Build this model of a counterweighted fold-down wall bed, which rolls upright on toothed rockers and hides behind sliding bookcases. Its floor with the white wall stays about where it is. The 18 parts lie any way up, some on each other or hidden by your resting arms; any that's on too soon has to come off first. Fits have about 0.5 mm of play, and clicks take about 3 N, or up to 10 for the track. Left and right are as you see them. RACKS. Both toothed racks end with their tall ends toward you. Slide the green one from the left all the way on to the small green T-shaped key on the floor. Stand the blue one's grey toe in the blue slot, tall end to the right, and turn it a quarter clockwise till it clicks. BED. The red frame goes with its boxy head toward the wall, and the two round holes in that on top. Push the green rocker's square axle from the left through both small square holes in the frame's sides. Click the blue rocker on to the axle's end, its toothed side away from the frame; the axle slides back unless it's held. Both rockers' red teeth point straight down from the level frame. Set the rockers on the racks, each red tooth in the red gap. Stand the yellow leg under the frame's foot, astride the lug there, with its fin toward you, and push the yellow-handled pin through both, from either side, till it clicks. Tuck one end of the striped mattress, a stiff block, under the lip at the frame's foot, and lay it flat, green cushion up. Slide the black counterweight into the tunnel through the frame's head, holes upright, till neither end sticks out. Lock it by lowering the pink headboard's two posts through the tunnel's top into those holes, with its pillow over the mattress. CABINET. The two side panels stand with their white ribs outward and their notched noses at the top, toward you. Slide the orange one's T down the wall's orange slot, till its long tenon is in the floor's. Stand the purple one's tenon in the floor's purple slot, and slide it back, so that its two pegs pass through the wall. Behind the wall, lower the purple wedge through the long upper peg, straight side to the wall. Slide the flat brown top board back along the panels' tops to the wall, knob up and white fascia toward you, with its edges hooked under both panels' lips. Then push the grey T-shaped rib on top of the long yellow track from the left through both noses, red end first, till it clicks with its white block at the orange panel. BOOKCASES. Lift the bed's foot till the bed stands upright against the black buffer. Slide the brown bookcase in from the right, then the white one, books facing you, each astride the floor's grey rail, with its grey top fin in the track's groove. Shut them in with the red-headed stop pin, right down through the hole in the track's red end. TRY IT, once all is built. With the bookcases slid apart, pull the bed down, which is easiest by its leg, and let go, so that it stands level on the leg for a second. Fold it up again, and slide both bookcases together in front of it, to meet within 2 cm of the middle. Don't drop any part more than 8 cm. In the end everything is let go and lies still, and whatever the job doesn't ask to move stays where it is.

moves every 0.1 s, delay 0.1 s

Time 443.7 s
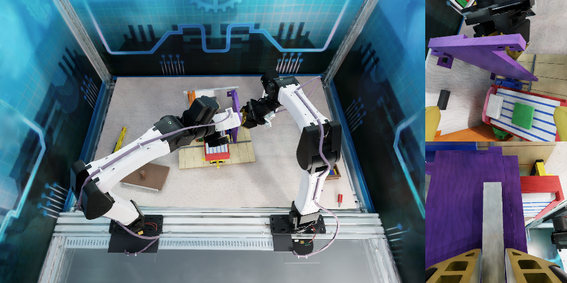C561 R520693378430571490511497401016 L503668365549565558530550419092

R498507513505500500490
R498508514505500500490
R498508513505500500490
R498510511504500500490
